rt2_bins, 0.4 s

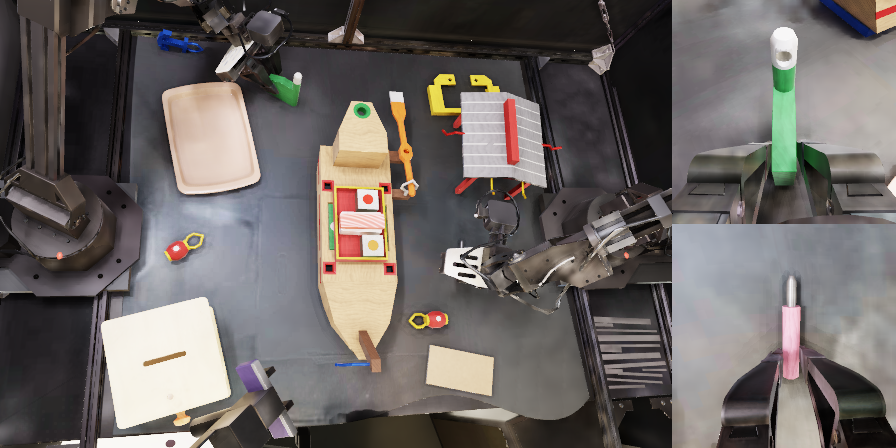R -61 -200 18, 25 -3 -97, -15 -99 -1, 12. L 303 140 27, -39 -66 -65, -86 51 -1, 15. Camera -255 197 861, 31 -18 -93, -4 -98 18

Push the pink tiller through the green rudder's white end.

0 131 132 157 126 130 134 255 122 120 147 129 129 122 255
